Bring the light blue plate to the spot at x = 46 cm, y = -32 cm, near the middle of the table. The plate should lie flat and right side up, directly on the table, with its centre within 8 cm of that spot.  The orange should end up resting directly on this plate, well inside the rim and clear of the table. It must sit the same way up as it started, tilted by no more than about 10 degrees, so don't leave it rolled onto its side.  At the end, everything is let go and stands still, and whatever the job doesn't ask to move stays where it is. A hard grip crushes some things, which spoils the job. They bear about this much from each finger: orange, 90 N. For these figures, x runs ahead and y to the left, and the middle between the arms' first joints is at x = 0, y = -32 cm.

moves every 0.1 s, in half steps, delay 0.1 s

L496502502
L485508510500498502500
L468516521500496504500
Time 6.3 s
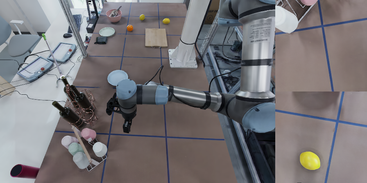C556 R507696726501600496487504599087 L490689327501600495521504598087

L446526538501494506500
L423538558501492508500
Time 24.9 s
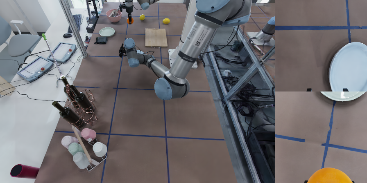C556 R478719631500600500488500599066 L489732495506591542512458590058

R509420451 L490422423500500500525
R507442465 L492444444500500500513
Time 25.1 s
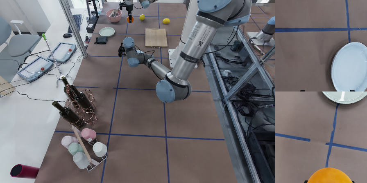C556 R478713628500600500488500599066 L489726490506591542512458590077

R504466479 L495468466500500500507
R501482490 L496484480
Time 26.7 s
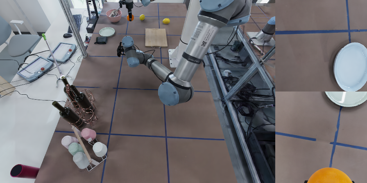C556 R479707624500600500488500599066 L488720485506591542512458590087

hold
R494512479
R484546417502500500490
R474596328504498500490
R480646221
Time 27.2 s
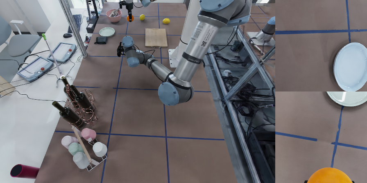C556 R478709621500600500488500599066 L488720485506591542512458590087

R487626252
R494594308
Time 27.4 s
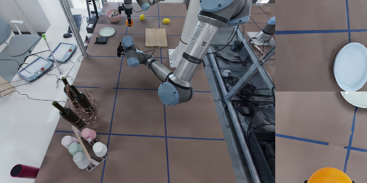C556 R477717607501600502488499599066 L488720485506591542512458590087

R521610255
R521582311
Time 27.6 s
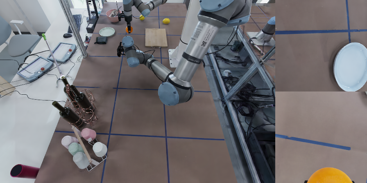C556 R476724593501600502487498599066 L488720485506591542512458590087

R552610225
R548584280
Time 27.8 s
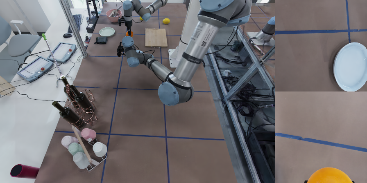C556 R478730581501600502487498599066 L488720485506591542512458590087

R579596225498500500490
R567570288
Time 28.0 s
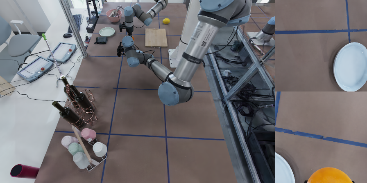C556 R481736566501600502487498599066 L488720485506591542512458590087

R585570270496502500490
R580554303
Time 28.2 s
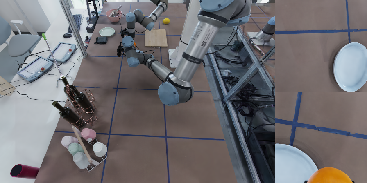C556 R485741552501600502487498599066 L488720485506591542512458590087

R561538353
R542524403
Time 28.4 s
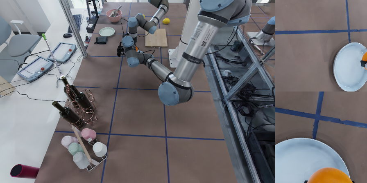C556 R490745539501600501488499599066 L488720485506591542512458590087

R523512445
R511504473
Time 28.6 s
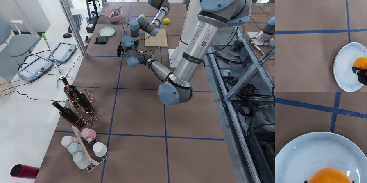C556 R493747533501600501488499599066 L488720485506591542512458590087

R505500485
R501498492
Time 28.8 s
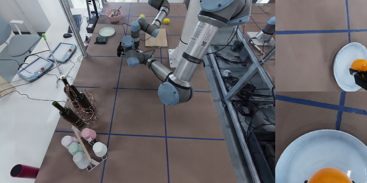C556 R494747531501600501488499599066 L488720485506591542512458590087

R500498496
hold
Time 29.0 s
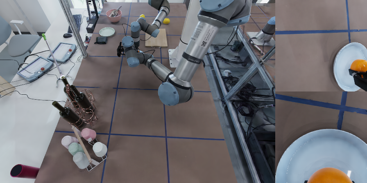C556 R494747530500600501488499599066 L488720484506591542512458590087

hold
hold
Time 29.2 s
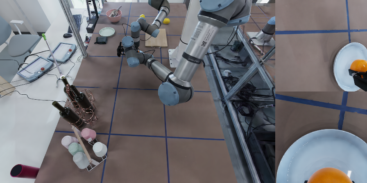C556 R494747530500600500488500599066 L488720484506591542512458590087

hold
R498504502
R496508502
R494510503
R494512505
R494510503
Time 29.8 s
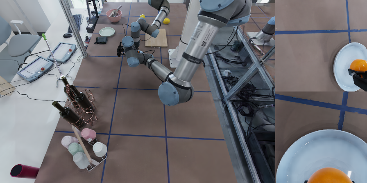C556 R494748530500600500488500599066 L488720484506591542512458590087

R494510503
R494508503
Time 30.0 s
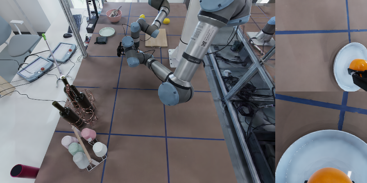C556 R494748530500600500488500599066 L488720484506591542512458590087

R494508503
R496508500
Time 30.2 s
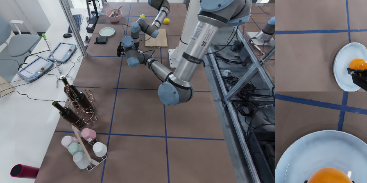C556 R493749530500600500488500599066 L488720484506591542512458590087

R496508500
R496506500
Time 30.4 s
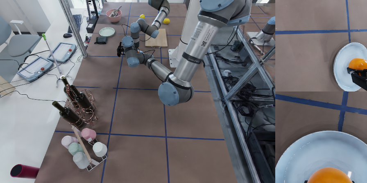C556 R493749530500600500488500599066 L488720484506591542512458590087

R496506500
R498506500
